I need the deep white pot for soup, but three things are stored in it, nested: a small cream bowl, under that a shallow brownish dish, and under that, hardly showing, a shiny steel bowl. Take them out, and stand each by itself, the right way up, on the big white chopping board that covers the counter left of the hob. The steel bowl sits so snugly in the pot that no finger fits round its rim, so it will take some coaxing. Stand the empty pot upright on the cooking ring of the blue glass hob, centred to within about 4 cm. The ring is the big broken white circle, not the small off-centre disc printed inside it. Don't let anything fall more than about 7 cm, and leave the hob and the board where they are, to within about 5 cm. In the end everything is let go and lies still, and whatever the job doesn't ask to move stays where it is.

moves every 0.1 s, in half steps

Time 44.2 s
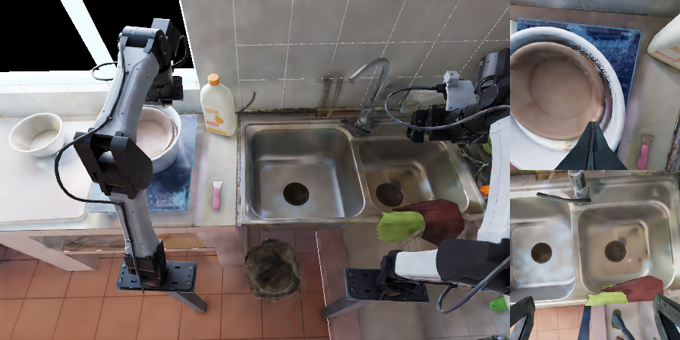C558 R602632357501588547600500497098 L438649395479594526597517517000

L500510504503492492514
L499520506505484486508
L497536508508474475512
L497544512511468467505
L496538518519462460514
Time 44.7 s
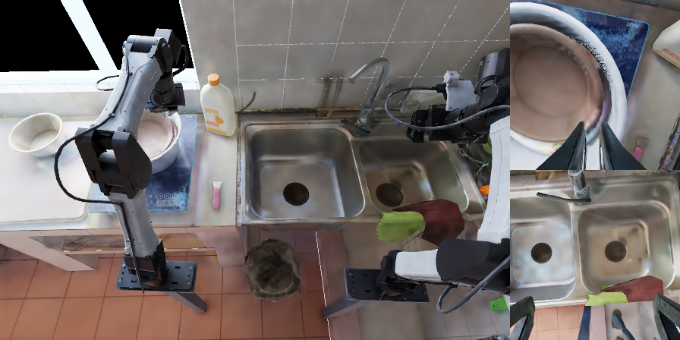C558 R602632357501588547600500497098 L438656394481596521596514526014

L498520522529460457509
L504506522531466461509
L506500522529472465505
L508502521526482474500
L507510517520490480500
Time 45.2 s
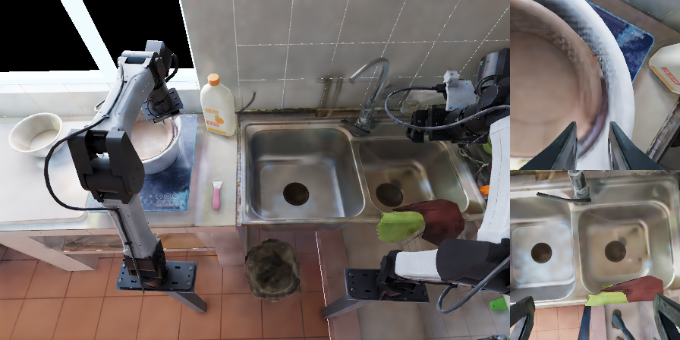C558 R602632357501588547600500497098 L437665395491597524589498545028

L505510514519496486500
L503504514517498489500
L503500512517498489500
L501498512517498489500
L501500508517500489500
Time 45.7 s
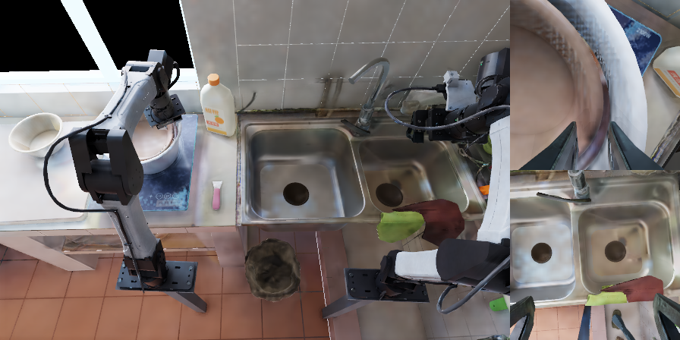C558 R602632357501588547600500497098 L436672396491597524588496547028

L503502508517500491500
L505496510515500491500
L507494511515502491500
L507498511515502489500
L509502511515502489500
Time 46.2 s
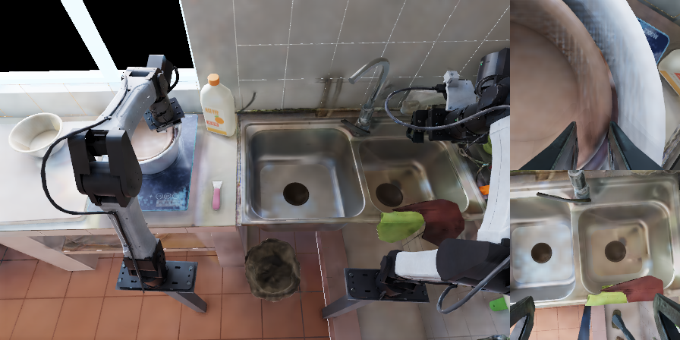C558 R602632357501588547600500497098 L435674396491596525588496548028

L509506511513502489500
L511508511511502489500
L511512511511502489500
L511510509511504489500
L511508509509502489500
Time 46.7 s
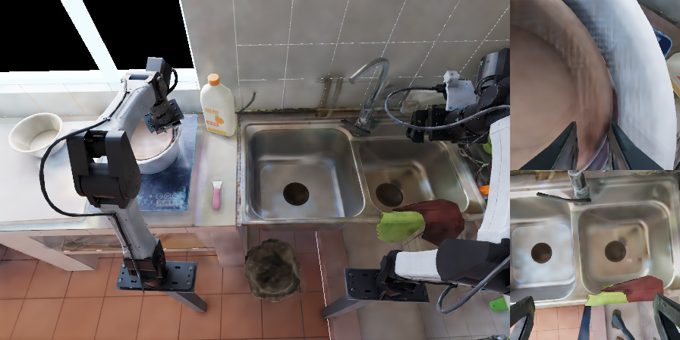C558 R602632357501588547600500497098 L435676396491596527587495549028

L513504509509504489500
L513502509509504489500
L513502509509504489500
L513500509509504489500
L513500507507504491500
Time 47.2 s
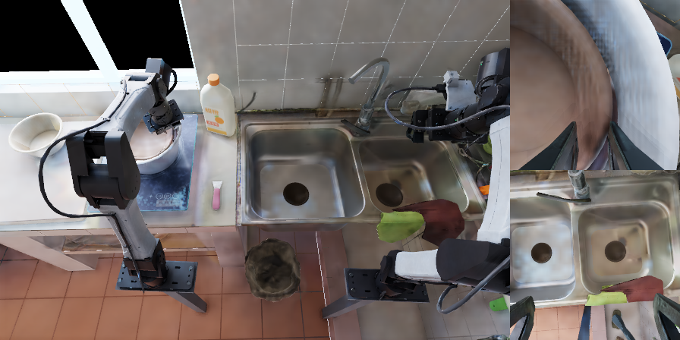C558 R602632357501588547600500497098 L434676396491596528587494549028

L513500507507504491500
L513500507505504492500
L513498507505504492500
L512498505505504494500
L515494507510504481500
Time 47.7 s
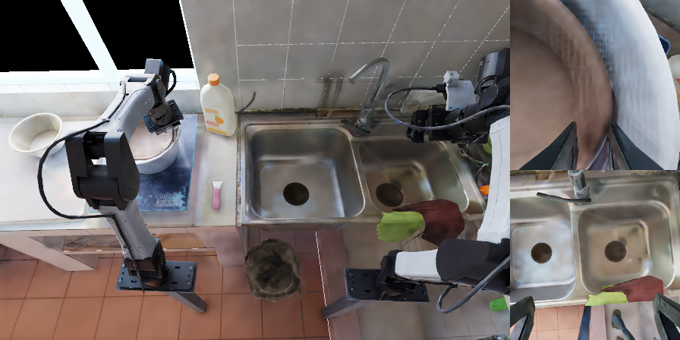C558 R602632357501588547600500497098 L434676396493595530587491549028

L517490507516504473500
L515488507514504475500
L512486505511504483500
L510490503505504492500
L508494501506504496500
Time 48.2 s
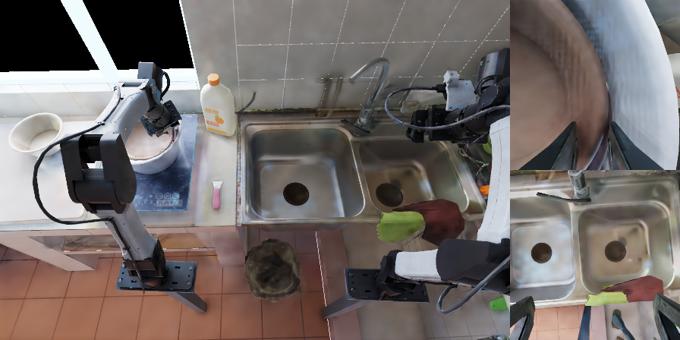C558 R602632357501588547600500497098 L435677397502594534585481549028

L506500501506504498500
L506504501504504498500
L506504500
L508502499
L508502499
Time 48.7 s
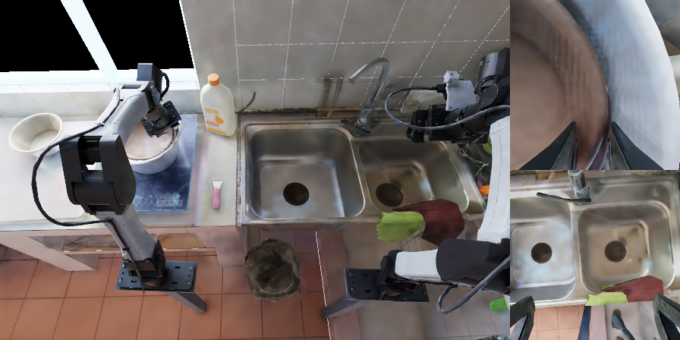C558 R602632357501588547600500497098 L435677397502593536585479548028

L508502497
L508502497
L508502497
L508500497
L508500497
L510502499500504498492
L510502499500504498492
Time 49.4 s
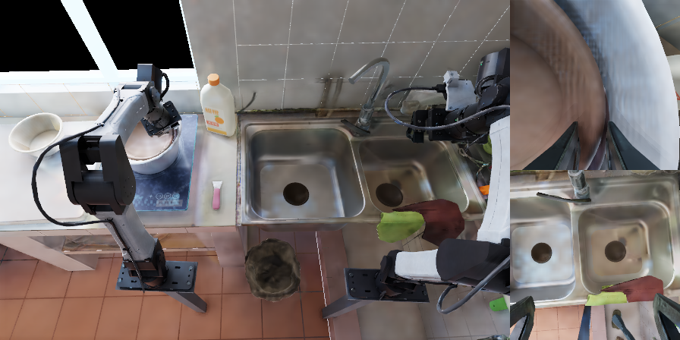C558 R602632357501588547600500497098 L436678398503593536585478548023

L510502499500502498487
L510504499498502500491
L512504499498502498482
L510504497498500498483
L512504497498500498484
